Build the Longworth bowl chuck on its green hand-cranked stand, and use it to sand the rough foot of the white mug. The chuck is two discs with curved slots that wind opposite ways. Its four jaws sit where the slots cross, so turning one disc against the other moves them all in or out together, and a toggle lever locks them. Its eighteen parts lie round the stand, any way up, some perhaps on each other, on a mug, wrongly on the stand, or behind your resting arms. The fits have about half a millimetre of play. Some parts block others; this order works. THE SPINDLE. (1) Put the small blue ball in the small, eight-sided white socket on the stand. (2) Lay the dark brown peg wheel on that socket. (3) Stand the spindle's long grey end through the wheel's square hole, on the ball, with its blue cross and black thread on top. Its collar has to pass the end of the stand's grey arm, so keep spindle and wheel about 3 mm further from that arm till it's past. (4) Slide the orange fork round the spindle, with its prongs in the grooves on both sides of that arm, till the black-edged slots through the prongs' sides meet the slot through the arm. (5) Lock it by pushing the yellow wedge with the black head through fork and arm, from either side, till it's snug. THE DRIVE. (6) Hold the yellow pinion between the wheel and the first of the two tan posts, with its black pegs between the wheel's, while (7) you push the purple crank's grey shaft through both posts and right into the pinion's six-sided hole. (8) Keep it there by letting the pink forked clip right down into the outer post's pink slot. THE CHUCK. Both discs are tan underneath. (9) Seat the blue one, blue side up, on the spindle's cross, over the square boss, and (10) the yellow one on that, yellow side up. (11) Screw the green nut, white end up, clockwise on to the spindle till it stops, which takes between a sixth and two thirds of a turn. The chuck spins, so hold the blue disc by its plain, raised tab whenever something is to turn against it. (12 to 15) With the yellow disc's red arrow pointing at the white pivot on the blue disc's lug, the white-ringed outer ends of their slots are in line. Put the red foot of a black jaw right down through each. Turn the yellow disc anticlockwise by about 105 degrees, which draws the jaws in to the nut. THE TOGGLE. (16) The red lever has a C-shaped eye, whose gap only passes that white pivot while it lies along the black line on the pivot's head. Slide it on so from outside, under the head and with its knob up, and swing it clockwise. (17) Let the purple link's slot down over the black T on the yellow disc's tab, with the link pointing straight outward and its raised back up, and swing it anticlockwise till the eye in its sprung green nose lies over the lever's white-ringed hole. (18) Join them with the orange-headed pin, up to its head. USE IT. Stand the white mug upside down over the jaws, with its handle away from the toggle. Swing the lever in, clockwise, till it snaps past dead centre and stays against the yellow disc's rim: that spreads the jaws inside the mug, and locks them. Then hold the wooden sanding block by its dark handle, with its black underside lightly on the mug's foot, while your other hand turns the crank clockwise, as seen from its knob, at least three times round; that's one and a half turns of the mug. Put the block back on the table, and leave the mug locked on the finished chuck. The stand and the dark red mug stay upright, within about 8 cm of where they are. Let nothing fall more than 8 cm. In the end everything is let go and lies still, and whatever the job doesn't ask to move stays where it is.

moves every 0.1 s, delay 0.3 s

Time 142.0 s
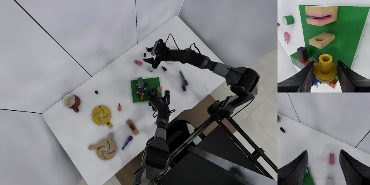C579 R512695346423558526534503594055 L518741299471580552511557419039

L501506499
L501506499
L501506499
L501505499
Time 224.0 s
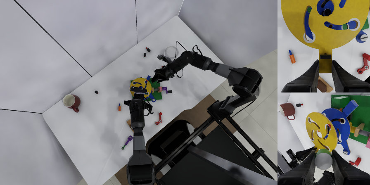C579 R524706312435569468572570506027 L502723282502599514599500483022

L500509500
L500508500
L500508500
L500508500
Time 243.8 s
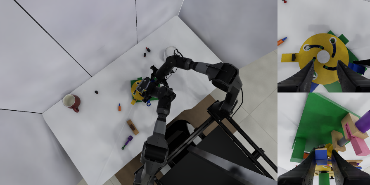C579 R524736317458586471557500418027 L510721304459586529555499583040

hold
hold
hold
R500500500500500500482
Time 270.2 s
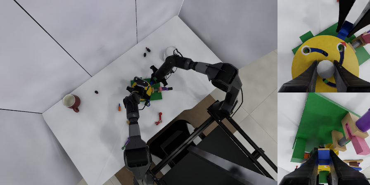C579 R524736317459586471557499418018 L507731306524586544589498455027

hold
hold
hold
L500500499500500500514
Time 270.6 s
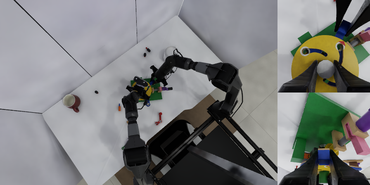C579 R524736317459586471557500418018 L507731306526586543588498453027

L500500499500500500512
L500500500500500500507
hold
hold
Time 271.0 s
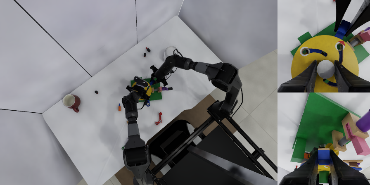C579 R524736317459586471558501419018 L507731306526587543588497452037

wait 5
L499497499
L498494497
L496485494
L494479492
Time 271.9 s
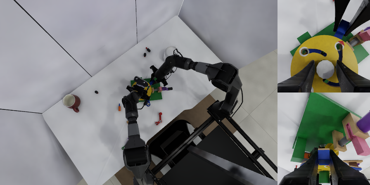C579 R524736317459586471558500418018 L507731306526587543588497452037

L492476490500498501500
L490475489501498502500
L488475486501496503500
L487475483502494503500
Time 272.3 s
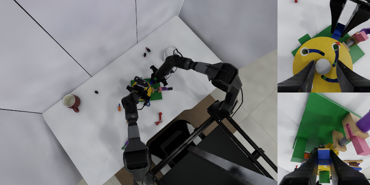C579 R524736317459586471558500418018 L507724304527586543587497452037

L485487473499491504463
L484498466496489504463
L485515466493490504478
L486525471492491504500
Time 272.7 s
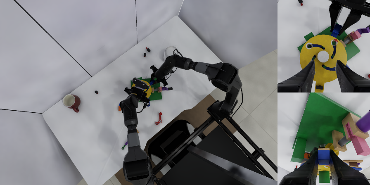C579 R524736317459586471557500418018 L505716298522586546590500456023

L489524479494493503500
L490523484495494502500
L491520488497495502500
L492515492498496502500
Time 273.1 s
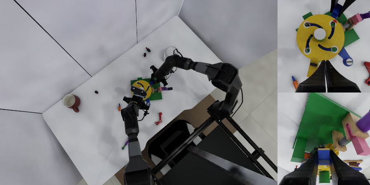C579 R524736317459586471557500418018 L502723286516591537593499464000

L493515496499497502500
L494514499
L494514500
L494514500500499501500
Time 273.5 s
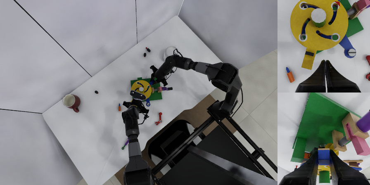C579 R524736317459586471557500418018 L501727283514593535594498467000

L495514500
L496515501
L496515501
L496515502
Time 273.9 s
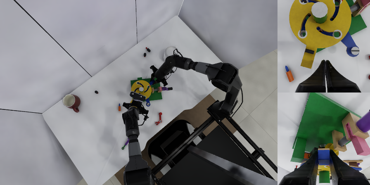C579 R524736317459586471557500418018 L501730282513593535594499467000

L496511502
L496508502
L496507501
L497506501
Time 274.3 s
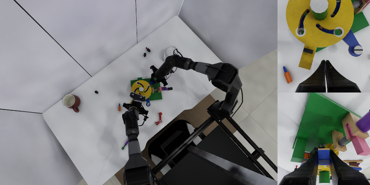C579 R524736317459586471557500418018 L501733282513593535594499467000

L497506501
L497505501
L498503501
hold
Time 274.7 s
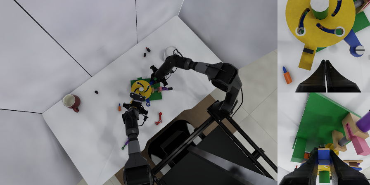C579 R524736317459586471557500418018 L500734282513593535595499467000

hold
hold
hold
L496500502499498500500
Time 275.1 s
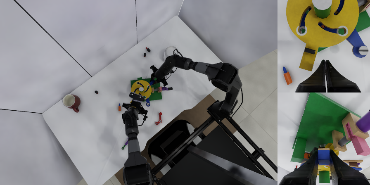C579 R524736317459586471557500418018 L500735282512593535595499468000

L492500503499497500500
L483499508499495500500
L475497513500493500500
L472496518500492500500
L471496520499491500500
L474496524499492501500
L477496526499492501500
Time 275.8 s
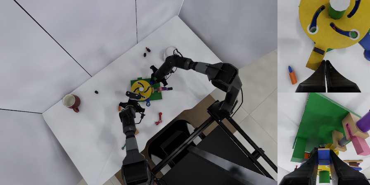C579 R524736317459586471557500418018 L493735286510593536597499475000

L481496529500492501500
L484496531500492500500
L489496533499492500500
L493496531499492500500
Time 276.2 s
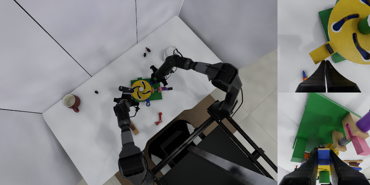C579 R524736317459586471557500418018 L485735294506593536599500485000

L497496522499494500500
L501496518499496500500
L502496517499497500500
L503496517500497501500
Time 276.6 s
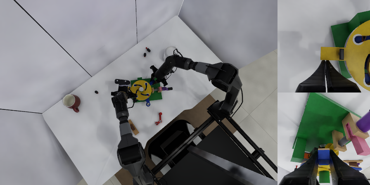C579 R524736317459586471557500418018 L481735305503593537600499495000

L503496511
L504496509500498501500
L504495509
L504495510500498500500
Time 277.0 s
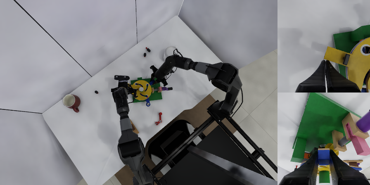C579 R524736317459586471557500418018 L481736310502593537600499498000

L503495507
L504496507
L504495507499499501500
L504495506
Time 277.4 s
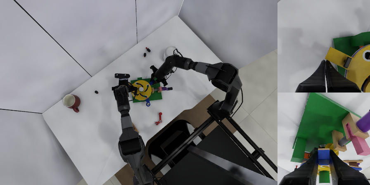C579 R524736317459586471557500418018 L482736312501593537600499500000

L504495505
L503495503
L503496502
L502496501
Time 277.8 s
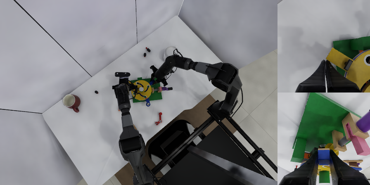C579 R524736317459586471557500418018 L482736314501593536600499502000

L502495501
L502495501
L502495501
L502496501
L502497501
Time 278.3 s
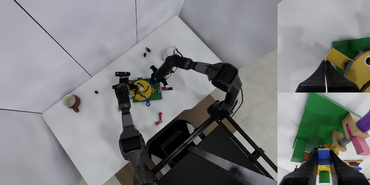C579 R524736317459586471557500418018 L483735314500593536600499502000

L501498500
hold
hold
hold
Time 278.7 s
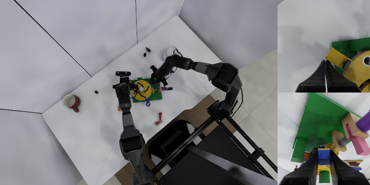C579 R524736317459586471557500418018 L483735314500593536600499501000

R500500499500500500515
R500500500500500500515
R501500500500500500511
hold
hold
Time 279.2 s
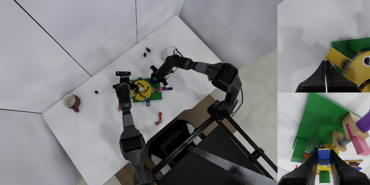C579 R524736317459586471557500418031 L483735314500593536600500501000

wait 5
R502497501 L499498499
R503493502 L498497497
R508483506 L496491495501501500500
R512475509 L493486493
R514475512502499500500 L487487493501498501500
R512478513504497500500 L482489494501496500500
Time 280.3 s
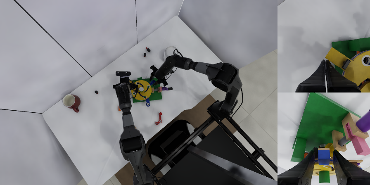C579 R524734317458586471557501418032 L483734314500593536600500501000

R507488516508493500500 L472499494502491500532
R504496519512489500500 L462506494502488500532
R501504525518483500500 L449511493503483500522
R499510530522479499500 L438512492505480501500
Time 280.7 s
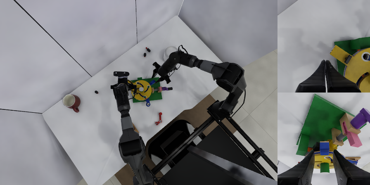C579 R528728321458587473558502419032 L479729312498592538600501503009

R497515537526476498500 L430516488506477502500
R495517541528473497500 L427520484506476502500
R493516543530470497500 L430521481506477501500
R491514543531468496500 L433520479506478501500
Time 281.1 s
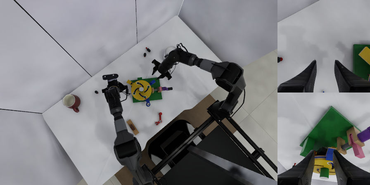C579 R528731328463591483573517434032 L461731309489591541597501524031

R489511542531467495500 L449517483505483501500
R487509542531467495500 L463514487503488501500
R486506542530467494500 L481510493502494501500
R485505541530467493500 L492508498
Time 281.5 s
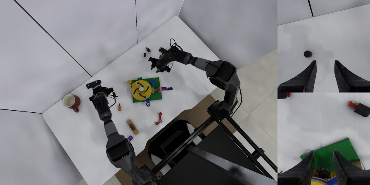C579 R527736342469595501590529468032 L439736303477588542588500547031

R483503540530467492500 L496507500
R482501538530466491500 L497506500
R480499536529467490500 L497506500
R480497533528468490500 L497507500
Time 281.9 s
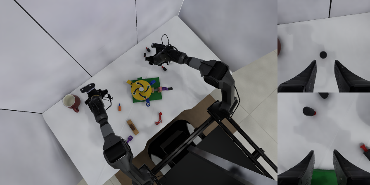C579 R523739355472594519596526510032 L436737301475587543586500551031

R483496526522475492500 L497506500
R486496519517480494500 L498505499
R489496512511488497500 L499502499
R492496507507493499500
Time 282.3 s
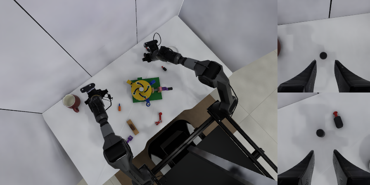C579 R518740366473589536587507549032 L435738301474587543586500551031

R493496504504496500500
R494496502503497500500
R494497502503497500500
R495497502502498500500
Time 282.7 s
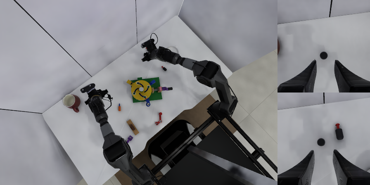C579 R517739368472588539584503554032 L435738301474587543586500552031

R496497502
R497498501
hold
hold
